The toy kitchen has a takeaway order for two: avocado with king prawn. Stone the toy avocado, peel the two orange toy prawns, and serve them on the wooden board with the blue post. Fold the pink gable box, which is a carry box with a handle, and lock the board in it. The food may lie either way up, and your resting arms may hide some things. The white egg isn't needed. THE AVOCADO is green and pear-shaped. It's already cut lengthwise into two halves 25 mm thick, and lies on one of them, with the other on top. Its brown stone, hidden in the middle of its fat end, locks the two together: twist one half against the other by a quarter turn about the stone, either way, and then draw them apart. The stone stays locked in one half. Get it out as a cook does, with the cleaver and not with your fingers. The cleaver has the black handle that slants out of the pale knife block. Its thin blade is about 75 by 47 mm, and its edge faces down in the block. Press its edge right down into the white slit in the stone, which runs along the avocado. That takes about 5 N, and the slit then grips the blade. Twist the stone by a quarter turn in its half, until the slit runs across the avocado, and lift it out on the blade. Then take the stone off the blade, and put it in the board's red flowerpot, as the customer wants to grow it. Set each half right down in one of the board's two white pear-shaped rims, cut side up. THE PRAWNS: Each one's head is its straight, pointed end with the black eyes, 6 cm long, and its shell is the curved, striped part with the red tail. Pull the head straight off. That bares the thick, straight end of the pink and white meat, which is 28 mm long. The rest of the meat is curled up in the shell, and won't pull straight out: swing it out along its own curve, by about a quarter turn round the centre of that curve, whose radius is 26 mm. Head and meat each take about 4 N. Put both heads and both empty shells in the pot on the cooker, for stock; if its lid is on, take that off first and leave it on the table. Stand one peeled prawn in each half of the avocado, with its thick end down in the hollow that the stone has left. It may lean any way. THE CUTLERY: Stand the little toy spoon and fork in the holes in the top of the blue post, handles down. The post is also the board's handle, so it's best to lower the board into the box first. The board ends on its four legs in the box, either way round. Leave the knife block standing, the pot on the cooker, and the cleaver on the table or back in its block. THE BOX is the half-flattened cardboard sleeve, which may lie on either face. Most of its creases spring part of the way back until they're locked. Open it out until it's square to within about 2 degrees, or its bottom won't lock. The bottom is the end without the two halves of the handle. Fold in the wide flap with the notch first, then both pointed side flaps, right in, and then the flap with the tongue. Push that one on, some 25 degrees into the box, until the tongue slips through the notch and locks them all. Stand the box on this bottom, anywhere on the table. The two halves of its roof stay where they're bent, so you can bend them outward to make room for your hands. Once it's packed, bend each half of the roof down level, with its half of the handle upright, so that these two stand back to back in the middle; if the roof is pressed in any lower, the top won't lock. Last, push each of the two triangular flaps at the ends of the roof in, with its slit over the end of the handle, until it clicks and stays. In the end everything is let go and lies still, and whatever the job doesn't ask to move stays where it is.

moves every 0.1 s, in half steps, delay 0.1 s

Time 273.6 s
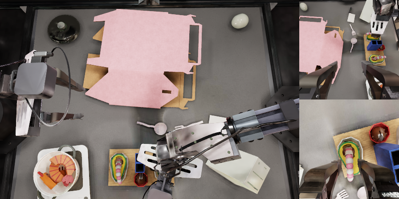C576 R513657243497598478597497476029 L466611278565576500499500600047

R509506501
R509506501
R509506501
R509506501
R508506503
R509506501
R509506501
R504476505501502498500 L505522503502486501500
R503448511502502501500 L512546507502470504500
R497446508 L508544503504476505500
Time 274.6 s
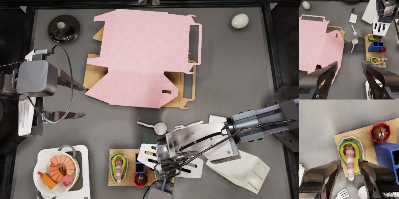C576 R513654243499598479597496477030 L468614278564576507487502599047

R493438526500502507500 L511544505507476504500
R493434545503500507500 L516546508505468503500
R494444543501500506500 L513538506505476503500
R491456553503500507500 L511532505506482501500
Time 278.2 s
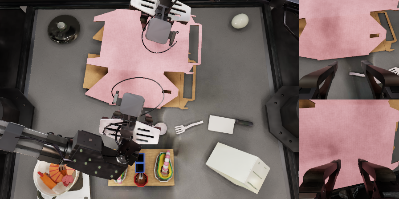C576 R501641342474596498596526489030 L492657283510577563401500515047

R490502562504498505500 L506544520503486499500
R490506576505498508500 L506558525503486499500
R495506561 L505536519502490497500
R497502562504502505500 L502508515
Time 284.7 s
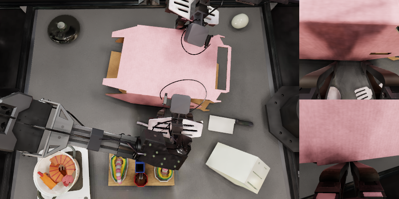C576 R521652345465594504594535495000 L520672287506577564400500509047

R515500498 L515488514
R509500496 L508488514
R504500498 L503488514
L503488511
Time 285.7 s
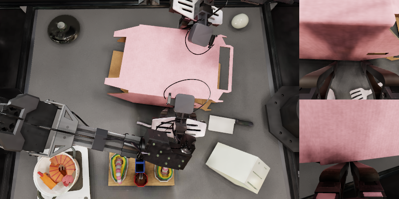C576 R523652345465594504594535495000 L522672287505577564400500509047

L500488514
L502488513
L503488511
L500488512
L500490512
L502486513
L500488512
L500486514
L502488513
L503488511
R501498524498500499538 L502488513501498498460
R503500552498498499538 L500488512500498500460
R501452555499506502528 L494450482500508496466
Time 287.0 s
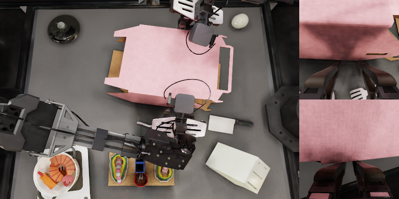C576 R523650348466594502594534496034 L522672288505577564400499509007

R504408550499514502508 L488412448503518492486
R497394517496526502500 L484384438504532486500
R490396489493536503500 L483382436503544483500
R490414475492540502500 L481392451503548483500
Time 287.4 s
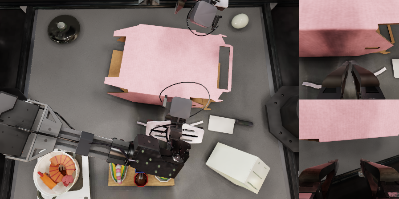C576 R524636349467594503592533478037 L519657279521575563404505526000

R488428467489540503500 L480398468505546484500
R490438470489542503500 L479402473505546484500
R489444472491542504500 L478406470505546484500
R487450471492542502500 L477412472505546484500
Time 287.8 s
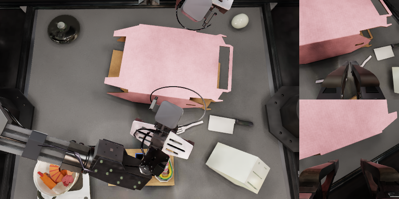C576 R523628343469595503585530456037 L516645275540572557413512547000

R489454472491542504500 L475418475506548483500
R490460470491542504500 L475422487506546483500
R489464472491542504500 L473430495508546484500
R490474470489542503500 L471434501509546482500
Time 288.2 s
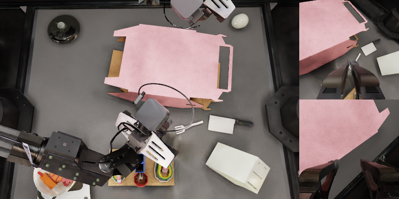C576 R522623335471595504568524431037 L511631272564564543432519571000

R491482469488542500500 L471440505508544484500
R491484469490542501500 L470446514508542484500
R489488468490540501500 L468448518511542483500
R489494468489542503500 L465452523512542484500
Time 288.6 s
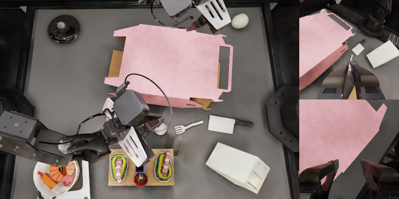C576 R521621329472596504547518414037 L506621273579554528455521587000

R491500469489542503500 L463458526512544484500
R493506470490542501500 L461464532515542483500
R492512467490542501500 L459466536515542483500
R491520469488540500500 L454478547518540486500
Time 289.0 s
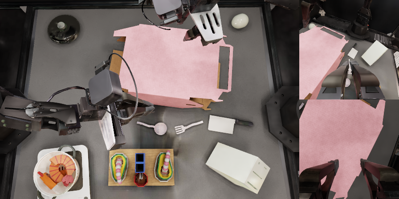C576 R520623323474596504526511404037 L501614278589545512477518596000

R493524470490540501500 L451486559520536487500
R493518481493528503500 L464496546514524492500
R494522487494524501500 L469508547512518496500
R492528486493524500500 L467518550511518497500
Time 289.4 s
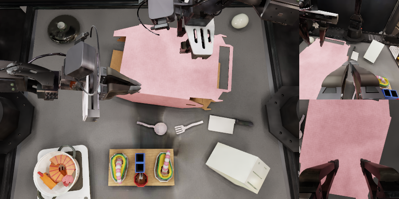C576 R519627318475597503507505400038 L495611287593537501495509599000

R490534482493528500500 L462522568514516497500
R491540485496522500500 L466532573509510501500
R491548488496516500500 L471540566504508505500
R493554493496514500500 L474552564499506509500
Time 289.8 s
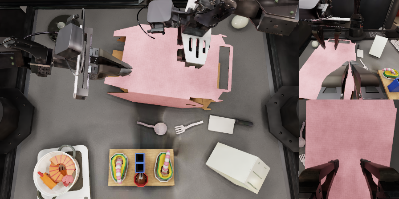C576 R519633314475597503493501400038 L489615301593537497503501600000

R493542496498510499500 L480544547499504509500
R496540500499506497500 L481540549500504507500
R494538501 L482540555501504506500
R495540504 L480542570501504506500
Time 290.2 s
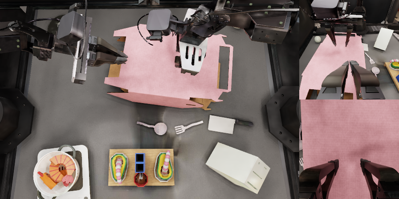C576 R518638314476597503490500400038 L486622309591541495505500600000

R496530507 L489526552
R496524507 L493532531
R496520507 L496542514
R496518507 L495546511497500501500
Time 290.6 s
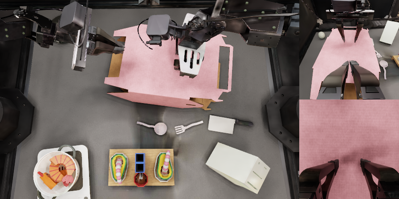C576 R518642314476597503490500400038 L484628317591542494507498600000

R497518505 L492546509493498503500
R496516507 L493540507493498503500
R496512507 L492536505494498501500
R496514507 L493528503
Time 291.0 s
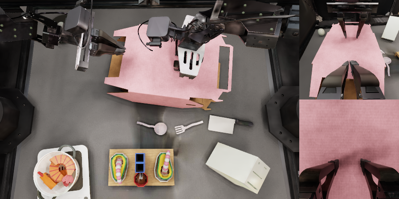C576 R518643314476597503490500400038 L484633318590543494507498600000

R496512507 L493526503
R496510507 L494518501
R496516507 L494514499
R499522506 L496510500
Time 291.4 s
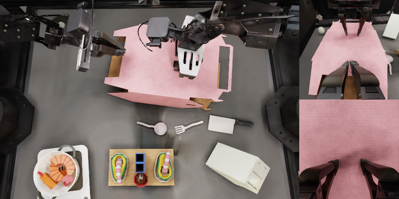C576 R518643314476597503490500401038 L483635319590542494507499600000

R497528508 L497510498
R499528506 L497508498
R499526506 L497508498
R501524506 L497506498
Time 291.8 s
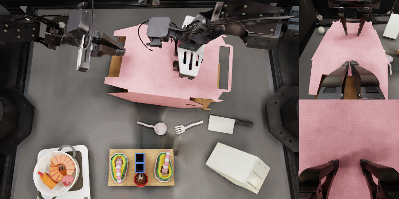C576 R518643314474596503490501401038 L483635319590542495507499600000

R503524507 L497508498
R501524506 L497508498
R501526506 L495510497
R500526507 L497506498
R500524507
R501526506 L498504499
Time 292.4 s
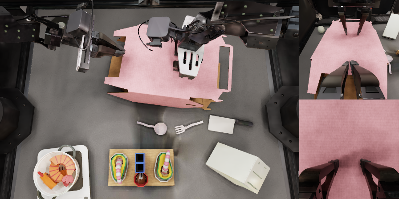C576 R518643314474596503490501401038 L483636319590542494506500600000

R501524506 L498504499
R501526506
R500524507
R501526506
R501526506
R501524506 L499504497
R501524506
R500524507
R500524507
R501524506
R501524506 L501510503
R500524507 L502522504
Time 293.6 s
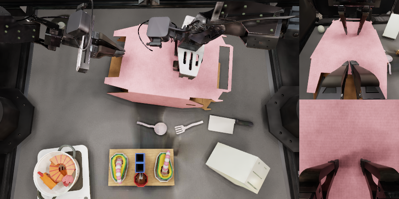C576 R518643314474596503490501401038 L483637319590542494506500600000

R501526506 L506534501500502500500
R501526506 L509538496
R500524507 L518536497
R501526506 L526530500501500498500
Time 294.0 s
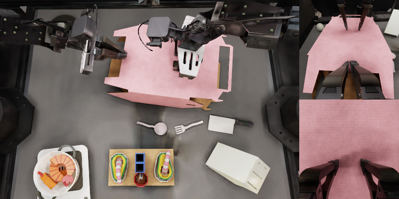C576 R518643314474596503490501401038 L484644320590542495506500600000

R501524506 L535524493
R500524507 L540512492
R501526506 L530504493
R500522507 L519498495
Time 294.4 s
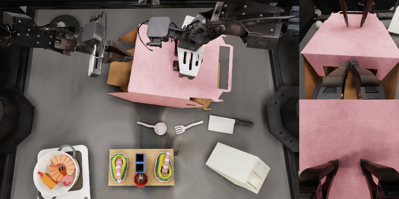C576 R518643314474596503490501401038 L488647320590543495505500600000

R502524508 L494498513
R501526506 L473500533500504500500
R501526506 L462502547
R501526506 L454506563501502503500
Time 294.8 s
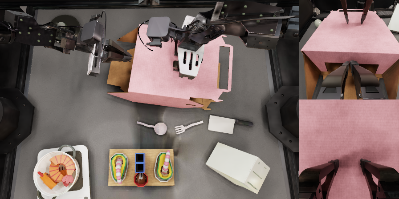C576 R518643314474596503490501401038 L484649323590543494507500600000

R500524507 L456504564
R500524507 L462502557503504502500
R501524506 L479498565502504504500
R501524506 L494494574501504506500
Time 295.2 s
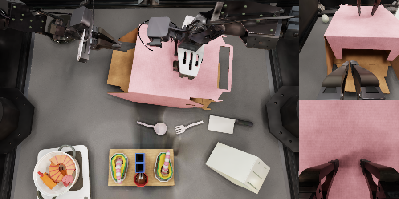C576 R518643314474596503490501401038 L477651335588546492509500600000

R501524506 L500492573502504504500
R501526506 L502494577504504505500
R501526506 L507494575504504505500
R501526506 L509496569504504505500
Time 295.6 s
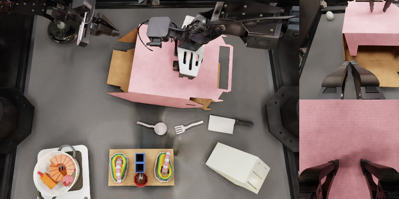C576 R518643314474596503490501401038 L477651347586549490512500599000

R501524506 L507494546
R501526506 L513504525
R500524507 L517512511503502499500
R501526506 L520516505
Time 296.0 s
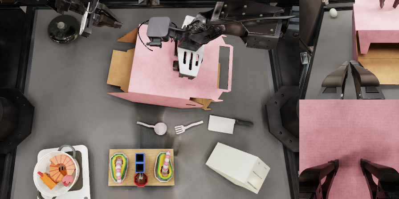C576 R518643314474596503490501401038 L478654351586551490512500599000

R501524506 L522510502
R501526506 L522504502504502500500
R500524507 L522504499
R502526508 L521502501
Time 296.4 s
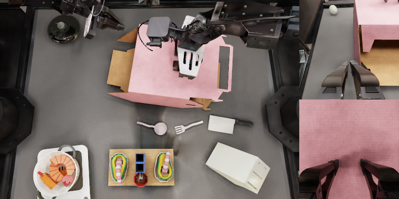C576 R518643314474596503490501401038 L480657351585551489512500599000

R501524506 L519502500
R501526506 L519502500
R501524506 L516496501
R501524506 L514492500
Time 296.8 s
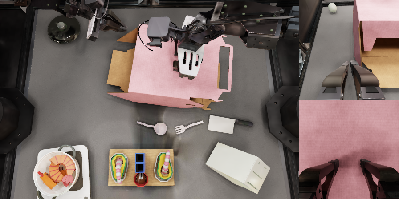C576 R518643314474596503490501401038 L481660351585552489512500599000

R501526506 L513488501
R500524507 L513488501
R501524506 L511488502
R501524506 L512486500
R500524507 L511486502
R503526507 L511486502
R501526506 L511488502
R501526506 L512486500504504498500
R501526506 L510488499
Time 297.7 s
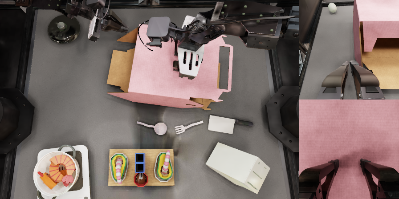C576 R518643314474596503490501401038 L482660351585551489513500599000

R501524506 L506490501
R501524506 L507492500
R501524506 L506492501
R501524506 L506492501
R501524506 L506492499
R501526506 L506492499
R503526507 L506492501
R501524506 L506492499
R501526506 L506490501
R502526508 L507492500
R501526506 L507492500
R501526506 L507490500
R501526506 L506492499
R501526506 L506494499
R501524506 L504492482503504499500
R500524507 L502492459501508498500
R500524507 L502492447500512500500
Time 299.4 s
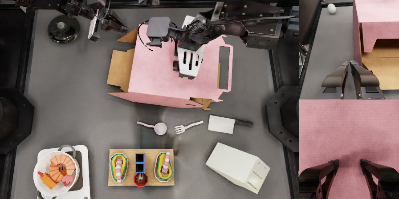C576 R518643314474596503490501401038 L482660349585552488515500599000

R503526507 L507484448501512498500
R501526506 L512488451501516498500
R501526506 L521492452501520498500
R501526506 L527494453501524498500
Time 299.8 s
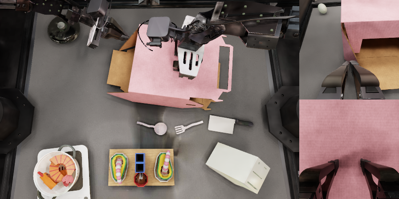C576 R518643314474596503490501401038 L483660342584551481522500598000

R500524507 L532494456503526499500
R501524506 L535492466501524498500
R501524506 L537492474500524500500
R500524507 L527492479500516500500
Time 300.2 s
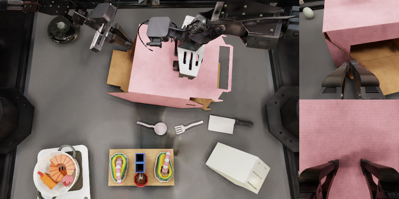C576 R518643314474596503490501401038 L487660336580552470536500593000

R501524506 L518492486500510500500
R501526506 L482466496501500498500
R501524506 L450438502501494498500
R501526506 L427422500501486498500
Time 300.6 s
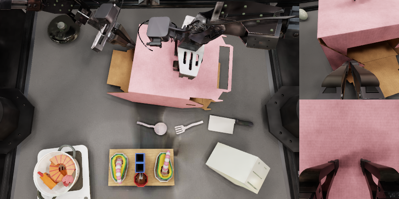C576 R518643314474596503490501401038 L485657335579552468538500593000

R501526506 L420424495501480498500
R501524506 L442452464501480498500
R501526506 L467480435500482500500
R501524506 L484494427500484500500
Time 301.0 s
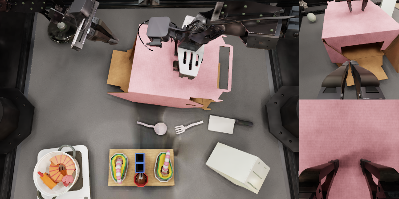C576 R518643314474596503490501401038 L474649331583551478526500597000

R501524506 L488498420502486501500
R501526506 L485500418500484500500
R501524506 L486502428500486500500
R501524506 L486502428499484502500
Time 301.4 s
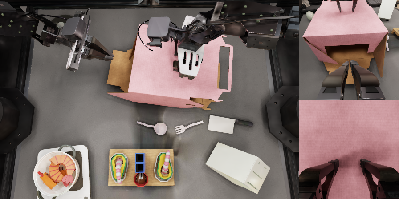C576 R518643314474596503490501401038 L472649318585551485518499598000

R501524506 L484504424499482502500
R501526506 L484504427499486502500
R501526506 L484506424499486502500
R501526506 L482506423499484502500
